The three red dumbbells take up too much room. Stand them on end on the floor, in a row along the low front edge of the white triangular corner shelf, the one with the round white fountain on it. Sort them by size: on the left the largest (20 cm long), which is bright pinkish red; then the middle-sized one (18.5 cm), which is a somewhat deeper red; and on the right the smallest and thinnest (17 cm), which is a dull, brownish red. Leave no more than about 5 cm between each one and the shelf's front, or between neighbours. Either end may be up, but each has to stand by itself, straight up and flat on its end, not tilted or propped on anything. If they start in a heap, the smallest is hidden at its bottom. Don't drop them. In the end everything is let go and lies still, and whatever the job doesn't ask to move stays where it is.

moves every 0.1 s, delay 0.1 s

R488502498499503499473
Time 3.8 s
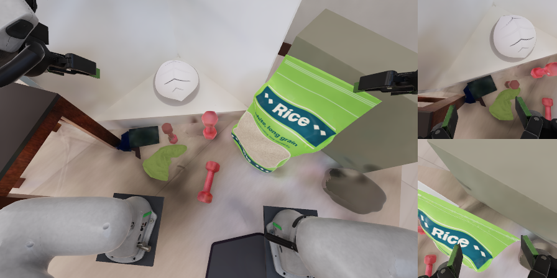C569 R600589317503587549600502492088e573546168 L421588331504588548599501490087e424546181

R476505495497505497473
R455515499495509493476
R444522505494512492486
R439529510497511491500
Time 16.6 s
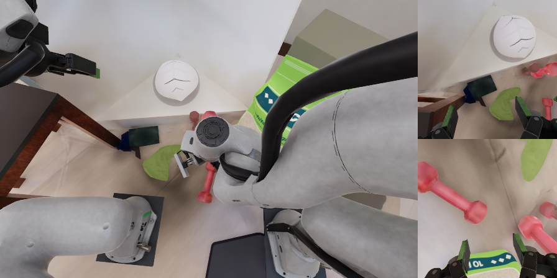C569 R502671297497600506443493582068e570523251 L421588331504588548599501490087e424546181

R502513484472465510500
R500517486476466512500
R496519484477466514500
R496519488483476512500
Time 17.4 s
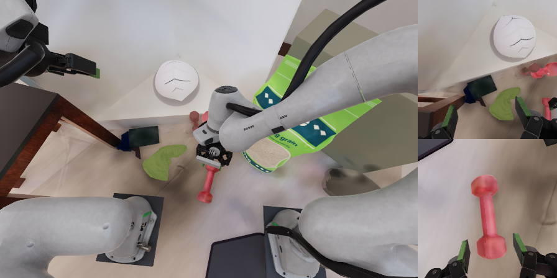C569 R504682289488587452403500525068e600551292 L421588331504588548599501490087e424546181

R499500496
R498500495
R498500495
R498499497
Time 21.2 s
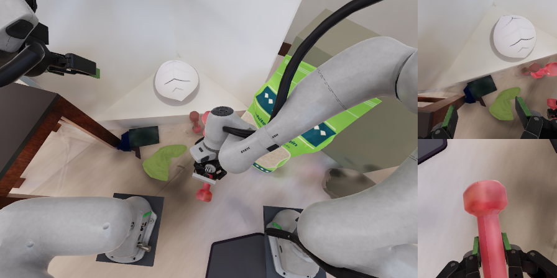C569 R500691276487587452404500527034e594554296 L421588331504588548599501490087e424546181

R500499497
R500498498
R501498498
R501498498
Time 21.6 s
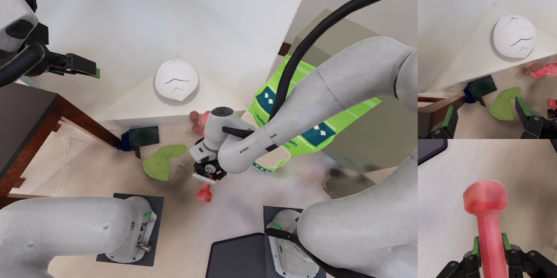C569 R500691276487586452404500527034e593554296 L421588331504588548599501490087e424546181

R501498499
hold
hold
hold
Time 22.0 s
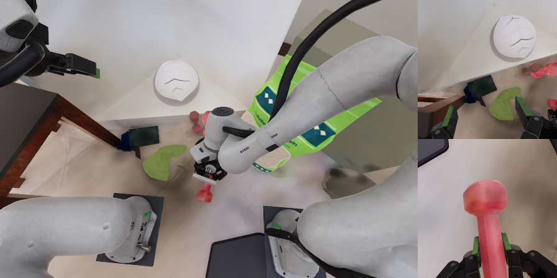C569 R500691276487586451404500526034e592553295 L421588331504588548599501490087e424546181

hold
R496496503506498499490
R493492506511497498490
R479488518520495497490
R468488527524493497490
R461490538526493497490
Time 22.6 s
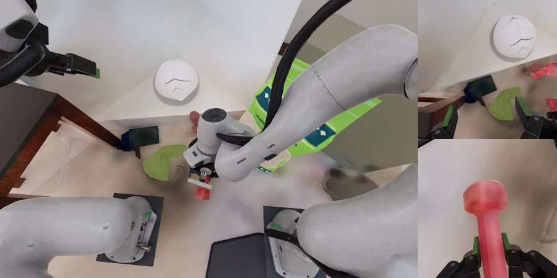C569 R495687280492594468402498520034e583545289 L421588331504588548599501490087e424546181

R462494541526494497490
R466497545526494498490
R468497546527494499490
R472496547527495500490
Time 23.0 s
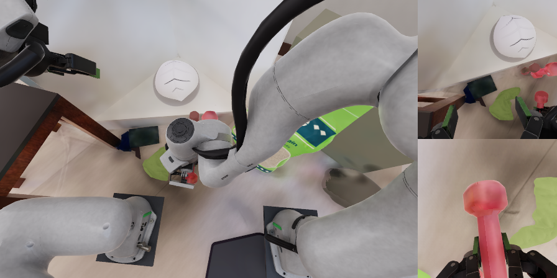C569 R480683296498600504400497508034e563537279 L421588331504588548599501490087e424546181

R475496548527496500490
R479496548527496500490
R480496547527496500490
R484497545527497501490
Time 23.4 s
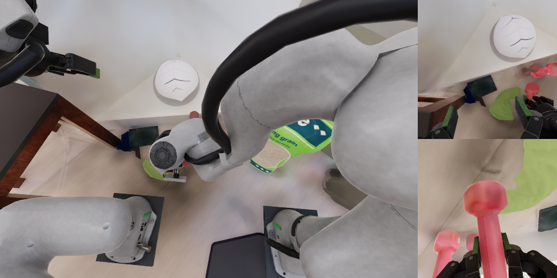C569 R471682314498591541400497501034e550538275 L421588331504588548599501490087e424546181

R487497545527497500490
R490496545527497500490e475513497
R492496544527497500490e474515498
R496499542525497500490
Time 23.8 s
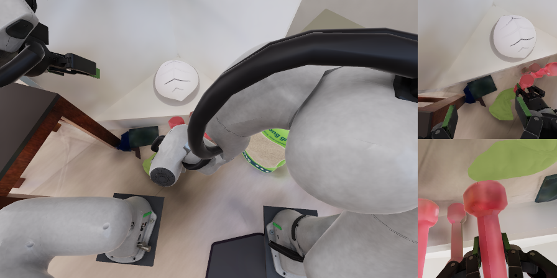C569 R467681331497570571400499496034e541544276 L421588331504588548599501490087e424546181

R499501541522498500490
R501504531513498500490
R498502520505498501490
R497501508
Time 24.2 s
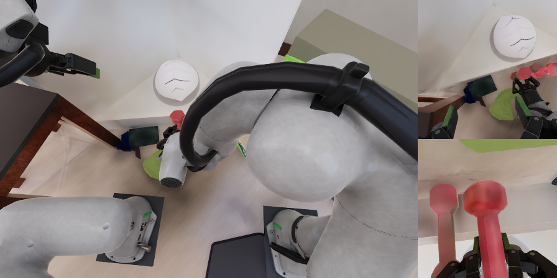C569 R468684344496552585400501495034e535551278 L421588331504588548599501490087e424546181

R498501507
R499504505
R498503505
R497499506
